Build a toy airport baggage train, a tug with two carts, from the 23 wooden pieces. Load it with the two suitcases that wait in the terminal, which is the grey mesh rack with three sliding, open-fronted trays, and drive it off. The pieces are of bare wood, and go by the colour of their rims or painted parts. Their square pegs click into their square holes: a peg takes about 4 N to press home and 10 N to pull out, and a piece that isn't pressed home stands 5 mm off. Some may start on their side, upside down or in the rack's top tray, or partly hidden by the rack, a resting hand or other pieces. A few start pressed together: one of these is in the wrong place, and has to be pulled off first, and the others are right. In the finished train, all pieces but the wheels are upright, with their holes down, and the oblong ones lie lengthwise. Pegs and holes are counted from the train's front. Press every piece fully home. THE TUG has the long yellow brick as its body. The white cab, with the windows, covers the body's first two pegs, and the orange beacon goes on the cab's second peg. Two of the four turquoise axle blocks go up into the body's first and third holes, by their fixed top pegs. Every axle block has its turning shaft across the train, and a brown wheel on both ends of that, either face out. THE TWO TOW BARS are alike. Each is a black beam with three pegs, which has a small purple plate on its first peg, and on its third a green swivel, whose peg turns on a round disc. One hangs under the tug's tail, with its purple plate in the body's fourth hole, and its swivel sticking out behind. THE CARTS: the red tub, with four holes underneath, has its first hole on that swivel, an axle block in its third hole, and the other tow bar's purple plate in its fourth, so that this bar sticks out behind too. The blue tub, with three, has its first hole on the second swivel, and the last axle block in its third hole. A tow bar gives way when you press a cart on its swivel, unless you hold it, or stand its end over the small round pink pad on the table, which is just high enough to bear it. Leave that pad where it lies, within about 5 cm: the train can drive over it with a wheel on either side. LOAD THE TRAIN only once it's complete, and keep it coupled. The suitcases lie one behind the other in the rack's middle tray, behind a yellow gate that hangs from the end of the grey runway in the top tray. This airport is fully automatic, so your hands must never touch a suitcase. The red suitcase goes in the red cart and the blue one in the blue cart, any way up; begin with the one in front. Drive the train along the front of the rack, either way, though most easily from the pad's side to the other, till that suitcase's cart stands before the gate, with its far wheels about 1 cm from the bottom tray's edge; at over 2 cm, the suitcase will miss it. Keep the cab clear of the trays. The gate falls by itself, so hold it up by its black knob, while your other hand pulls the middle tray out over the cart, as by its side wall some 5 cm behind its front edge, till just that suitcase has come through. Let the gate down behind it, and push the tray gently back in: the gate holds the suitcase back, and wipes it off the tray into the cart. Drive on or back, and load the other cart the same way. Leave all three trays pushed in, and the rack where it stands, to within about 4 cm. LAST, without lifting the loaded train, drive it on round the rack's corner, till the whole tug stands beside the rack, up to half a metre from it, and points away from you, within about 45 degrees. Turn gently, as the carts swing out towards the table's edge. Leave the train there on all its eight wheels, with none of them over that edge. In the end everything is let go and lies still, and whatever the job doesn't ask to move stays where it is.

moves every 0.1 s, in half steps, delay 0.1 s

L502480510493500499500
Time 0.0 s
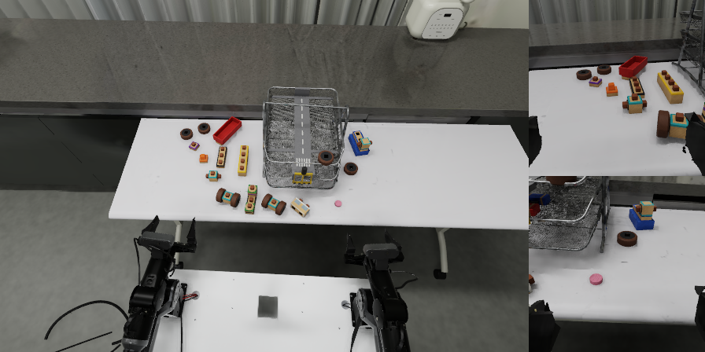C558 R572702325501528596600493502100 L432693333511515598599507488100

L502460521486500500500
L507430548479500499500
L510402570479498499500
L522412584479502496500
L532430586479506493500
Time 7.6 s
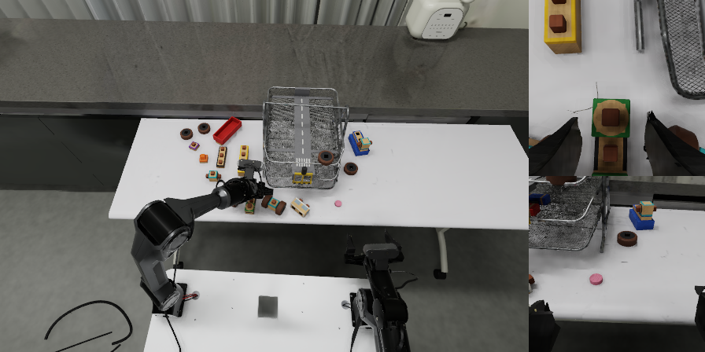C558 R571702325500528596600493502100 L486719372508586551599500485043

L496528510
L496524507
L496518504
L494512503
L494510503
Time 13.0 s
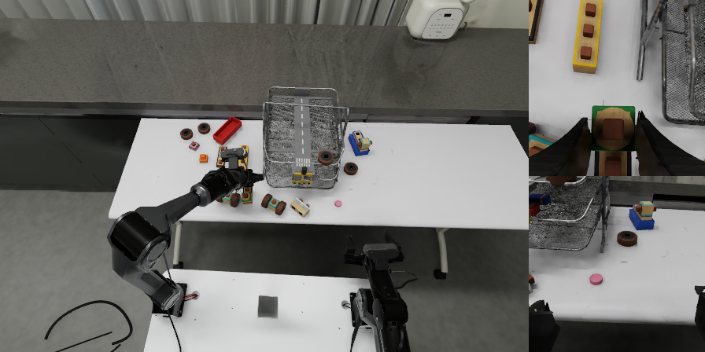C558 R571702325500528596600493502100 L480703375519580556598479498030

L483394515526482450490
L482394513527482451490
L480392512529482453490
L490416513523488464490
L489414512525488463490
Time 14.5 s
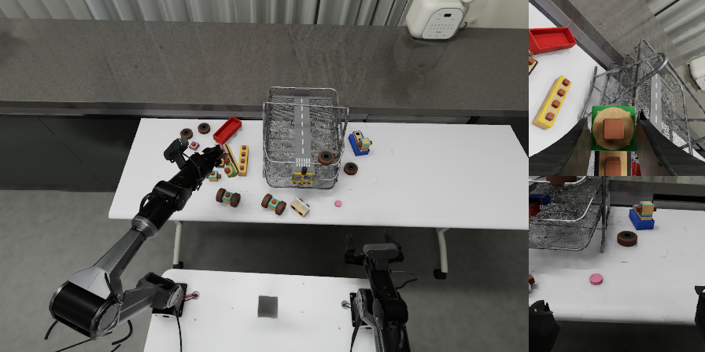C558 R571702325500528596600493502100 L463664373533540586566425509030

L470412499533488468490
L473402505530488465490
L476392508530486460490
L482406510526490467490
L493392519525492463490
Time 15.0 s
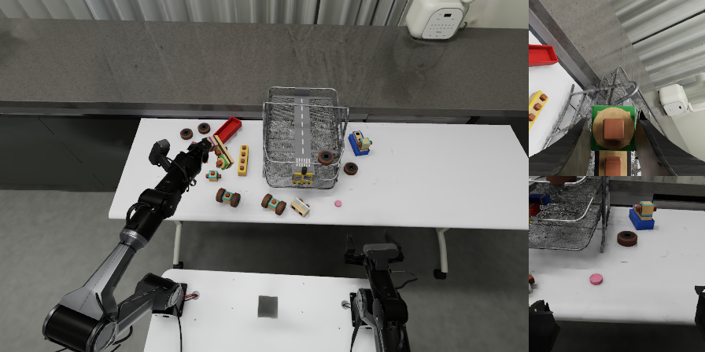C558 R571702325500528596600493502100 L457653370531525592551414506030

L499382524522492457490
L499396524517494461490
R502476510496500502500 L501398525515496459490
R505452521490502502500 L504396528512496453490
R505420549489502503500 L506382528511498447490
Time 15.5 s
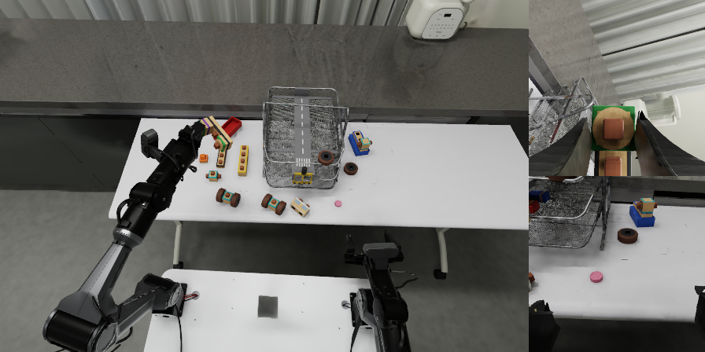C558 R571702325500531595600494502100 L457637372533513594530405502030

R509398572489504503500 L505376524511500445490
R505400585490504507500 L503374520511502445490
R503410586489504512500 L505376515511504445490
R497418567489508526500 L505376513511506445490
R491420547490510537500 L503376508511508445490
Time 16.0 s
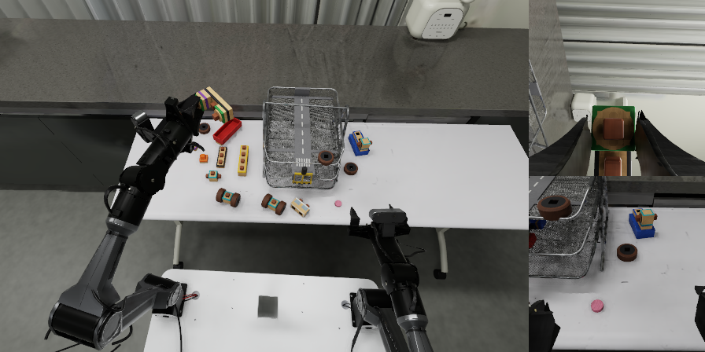C558 R572685338500541591600498500100 L460616373538499593497400500030

R484424529486512544500 L503376503510510446490
R479426522484510546500 L504378498511512447490
R478436518486510544500 L506386494510514452490
R476446516487508540500 L504394493509514453490
R480462512489506531500 L500418497506510462490
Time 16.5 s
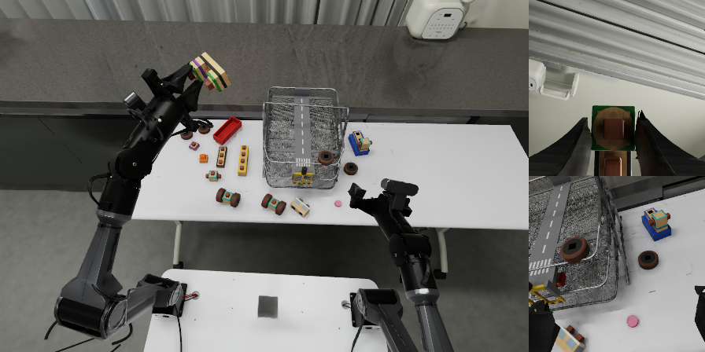C558 R569671345494549587596526492100 L463594370545482588467405497030

R476468513488506533460 L509444505501512465490
R472470515487506537460 L520462514496516469490
R471470516487508540466 L533500529488518478490
R471472513487506537485 L539532540483516489490
R473474511488506533495 L544550544482514496490
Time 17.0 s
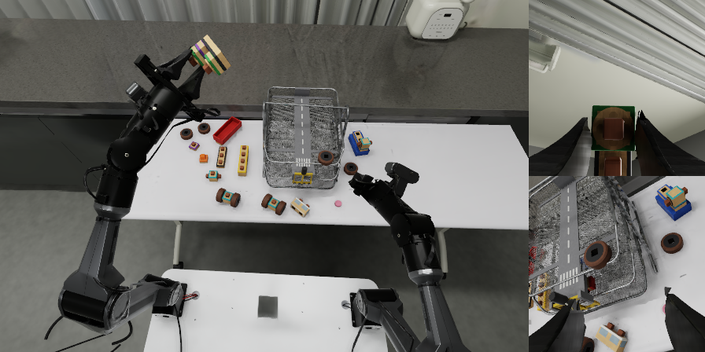C558 R563667350486555582586548483055 L467587370550477583454411503030

R472474509489504531500 L546560544482514499490
R470474508489504531500 L546566541480514498490
R470474508489504531500 L546564538480512498490
R468472508487504531500 L546564533480512498490
R466472506487504531500 L547564529480514498490
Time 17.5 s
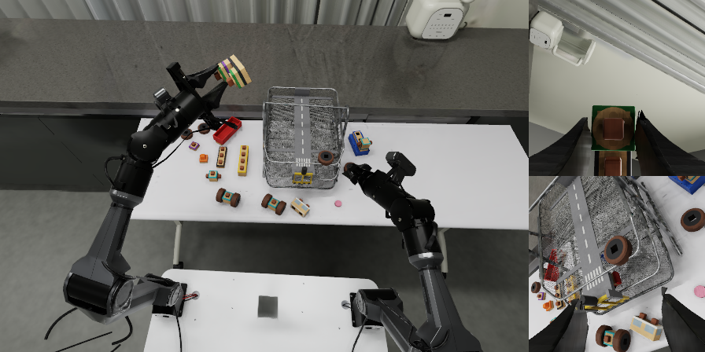C558 R558664353478559578574562474052 L476601375560491580460411520030

R468472505488502530500 L547564526482514499490
R466472504488502530500 L549564521480514498490
R463472504487502531500 L550564517482514496490
R465472502487502531500 L550562514482514496490
R463470501485500530500 L550562509482516496490
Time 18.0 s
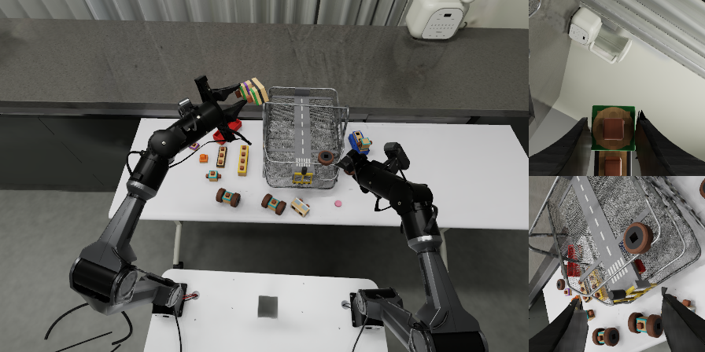C558 R553661357470561573559572464052 L486617378568505573468412535030

R462468500485500530500 L550562506480516498490
R460468498485500530500 L550560503482516496490
R459468497484500532500 L549560497480516495490
R457468495484500532500 L551562493480516495490
R457466495482498530500 L551560490480516495490
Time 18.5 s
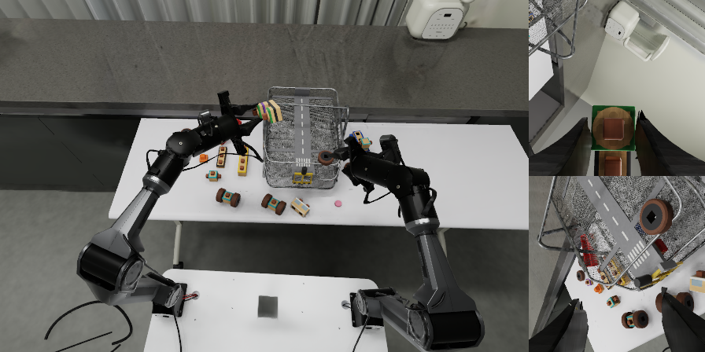C558 R546659361461562568543577453052 L495633379575517564477416549030

R457466493482498530500 L551560487479518496490
R456468491482496530500 L550560482477518495490
R456468488482496530500 L550558479479518493490
R453476486482496530500 L550556473479518493490
R452484484482494530500 L549554472479518493490
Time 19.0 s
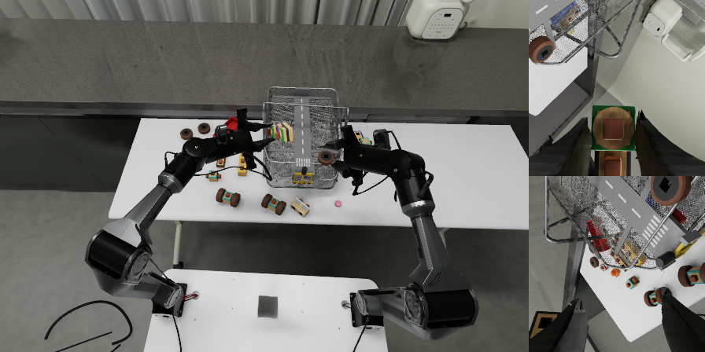C558 R540657364452563561527577442052 L504649376581528552487422562030

R453488483484494529500 L547548471480516492490
R463484481488492522500 L538528475484514490490
R464484480489492523500 L533520477486512489490
R463482478489492523500 L529512478486510489490
R463482475489492523500 L528510477486510489490
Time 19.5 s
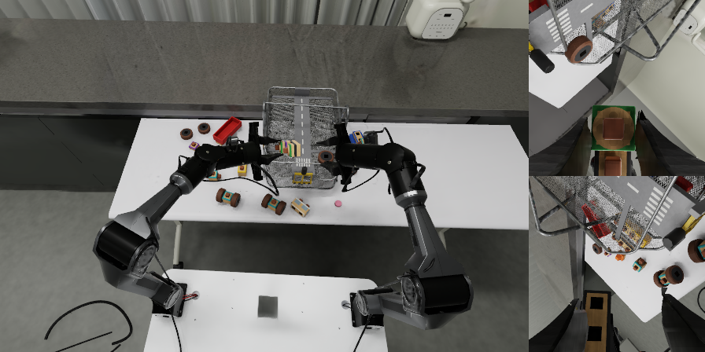C558 R534659366443562554517573434052 L509661372584535543495428569030

R465484475489492520500 L526506478486508489490
R470482474491492519500 L522502480488508489490
R474478472493492516500 L519494483490506488490
R472478471493492516500 L517488485493506487490
R470478471492492517500 L517482488493504487490
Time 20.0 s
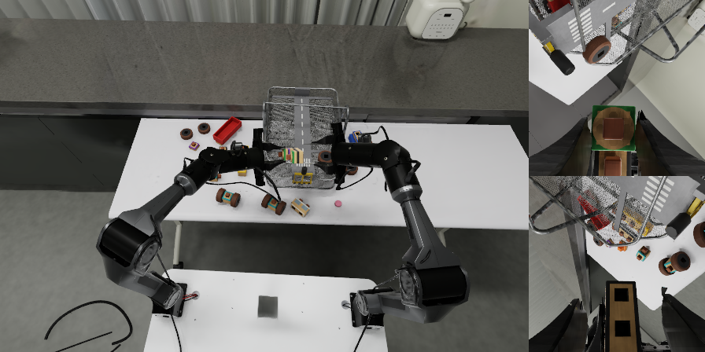C558 R530661367439561551510570429052 L511666370584537539498430572030

R468480472491492519500 L515482490493504487490
R468480472489492520500 L514480488493502487490
R474476470495492517500 L514480488493502487490
R478474468498490514500 L514478488493502487490
R482472466499490510500 L512478490493502487490
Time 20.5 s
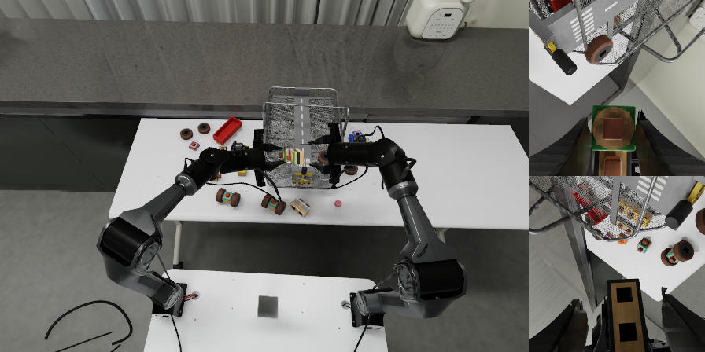C558 R528662368436559548505566425052 L512666370585537538498431572030

R484470468500490508500 L511478491493502487490
R484470468502490507500 L511478491493502487490
R485470466502490507500 L512478490493502487490
R485468466502490507500 L512478490493502487490
R485470466502490507500 L511478491493502487490
R485468466502490507500 L511478491493502487490
R485468466502490507500 L512478490493502487490
R485468466502490507500 L512478490493502487490
R485470466502490507500 L511478491493502487490
R485468466502490507500 L511478491493502487490
R487470471502492507500 L512478490493502487490
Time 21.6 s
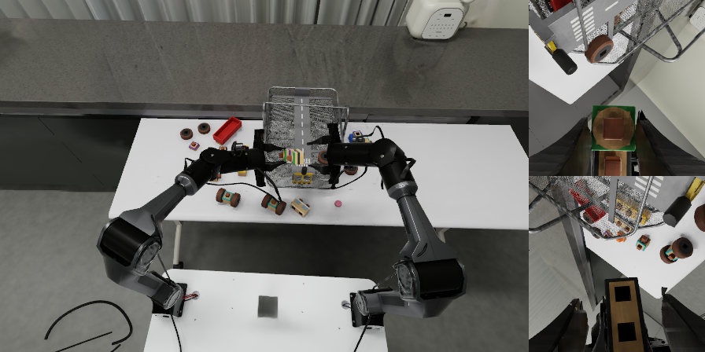C558 R527663367435559547505565424052 L512666370585537538498431572030

R488470472502492507500 L511478491493502487490
R489470473503492508500 L511478491493502487490
R488470472504492507500 L511478491493502487490
R487472473503492506500 L511478491493502487490
R489472473503494506500 L511478491493502487490
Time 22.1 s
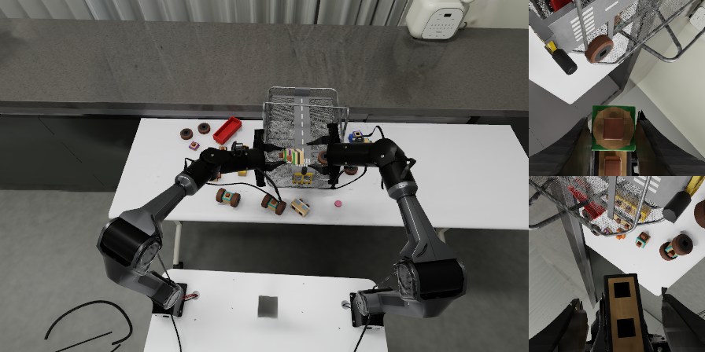C558 R527662367434559546504565424052 L512666369585537538498431572030

R491474475503494506500 L511480491494502489490
R491474475503494506500 L508484494497502492490
R491474475503494506500 L506488497
R491474475503494506500 L506490497
R491474475503494506500 L503492497
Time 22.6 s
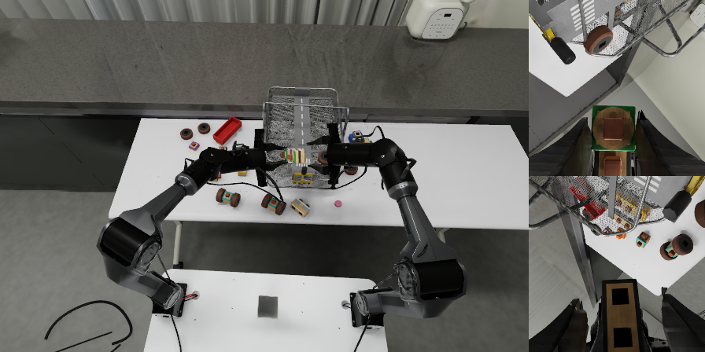C558 R527662367434558547504565424052 L513665369586535537496433574030

R491480478502494504500 L503492497
R493490485 L504492498
R496498493 L504492498
R497500497 L503492497
L503494497
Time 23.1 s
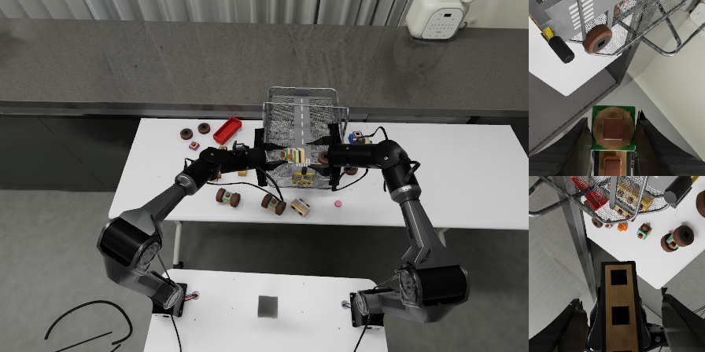C558 R526659364432557546504566425052 L513664369586535537496433574030

L503494497
L503494497
L503494497
L503494497
L503496497
L503496497
L501496499
hold
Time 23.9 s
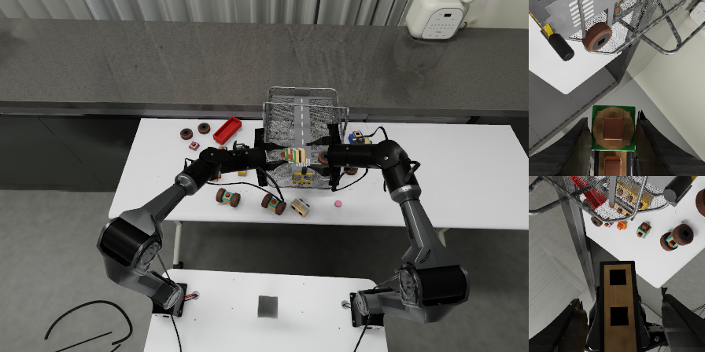C558 R526659364431557546505566425052 L513664369587534536495433574030

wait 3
R493508504
R483516509
R478522515501500501500
R476524522
R481524523
R485520522
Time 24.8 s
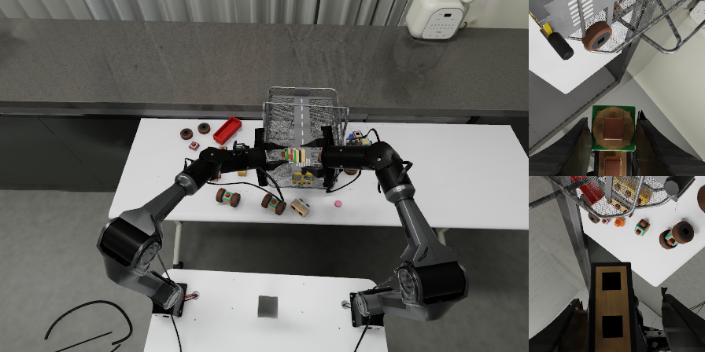C558 R522661364430556545506566426052 L513664369587534536495433574030

R492514517
R493512516
R492512514
R490514516
R489514517
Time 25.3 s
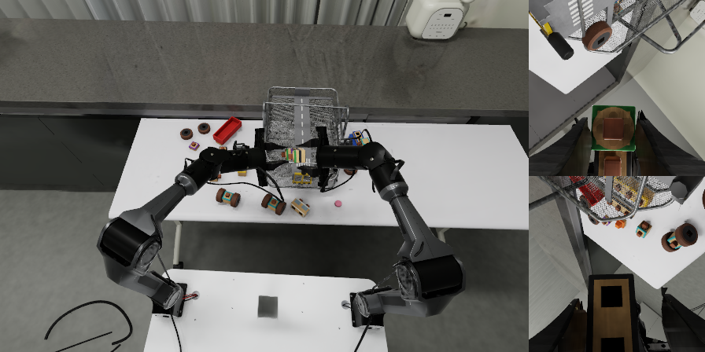C558 R519664366430556545506567426052 L513664369587534536495433574030

R492512514
R497508511
R500504508
R502502507
R502502507
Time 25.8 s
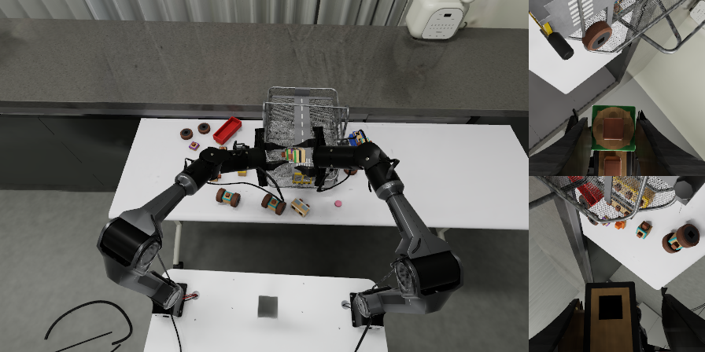C558 R517665368430556545505566425052 L513664368587534536495433574030

R503502508
R503502508
R503502506
R503500506
R502500504
R502500504
R502500504
R503500506
R503500506
R502500504
hold
R503500503
R503500503
R503502503
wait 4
R501500501501502501465
R501500501501502501465
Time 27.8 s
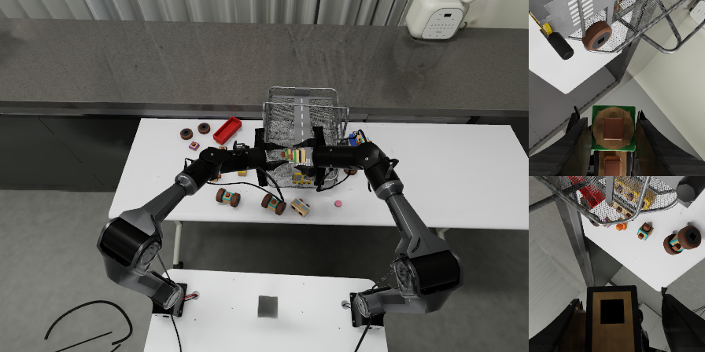C558 R518666368431556546505567426045 L513664368587534536495433574030

R500498500501502501480
R500502497499500499488
R500502497499500499488
R500502497499500499488
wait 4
R511502505501504499490 L492502512501496501490
R522500512504506496490 L483504517503492503490
R529502519507508493490 L477506525502490504490
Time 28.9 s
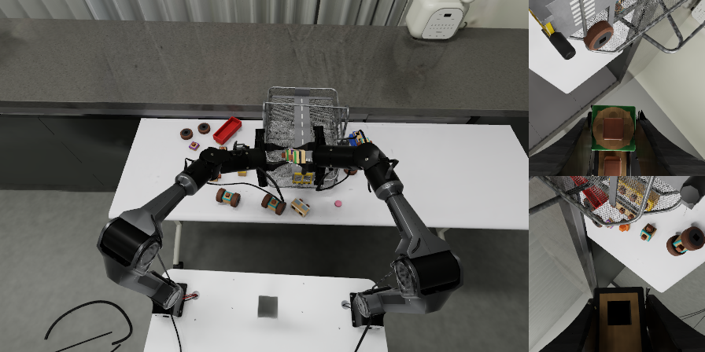C558 R518665369431555547504567426031 L513664368587534535496433574030

R536502523508510491490 L472508529503488506490
R543502527510514490490 L467508535504486507490
R550502531511516488490 L460510539504482507490
R550502531511516488490 L460510539504482507490
R556502534510516490490 L456512544506480508490
R560504535511518491490 L453514546506480508490
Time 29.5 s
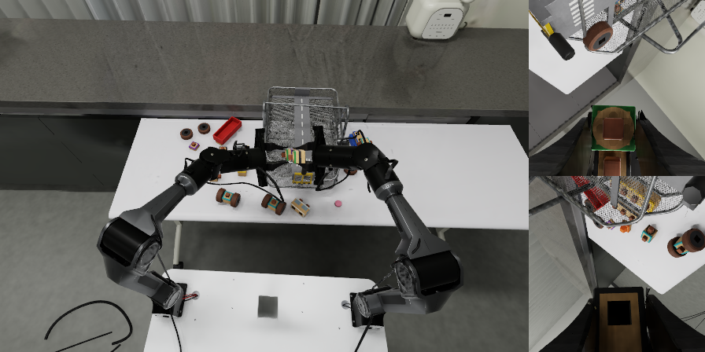C558 R518665369431555548504568427031 L513664368587534536496433574030

R566504538511518491490 L449514551506478508490
R567504539511518491490 L446514551506476508490
R566504538511516488490 L446514551506476508490
R565504537510512484490 L446514551504478510490
R556502534509514481490 L452514545504480510490
